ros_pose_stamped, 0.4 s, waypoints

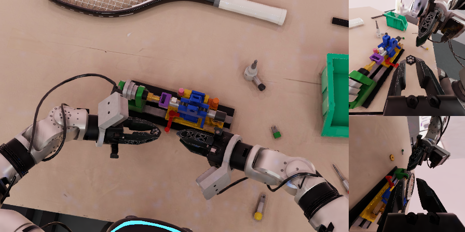R 267 3 140, 16 93 -31, 19 28 94, 24. L 269 66 125, 21 -93 -31, -91 -30 28, 19. Camera 81 -19 936, 27 6 -96, 22 -98 0
right_pose: {position: {x: 0.2667, y: 0.0034, z: 0.1400}, orientation: {x: 0.125, y: 0.801, z: 0.585, w: 0.011}}
right_gripper: {position: 0.0243}
left_pose: {position: {x: 0.2690, y: 0.0664, z: 0.1245}, orientation: {x: 0.700, y: -0.406, z: 0.399, w: 0.432}}
left_gripper: {position: 0.0188}

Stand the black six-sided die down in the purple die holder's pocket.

right_pose: {position: {x: 0.2666, y: 0.0032, z: 0.1398}, orientation: {x: 0.126, y: 0.801, z: 0.585, w: 0.011}}
right_gripper: {position: 0.0232}
left_pose: {position: {x: 0.2701, y: 0.0613, z: 0.1292}, orientation: {x: 0.692, y: -0.414, z: 0.398, w: 0.438}}
left_gripper: {position: 0.0000}
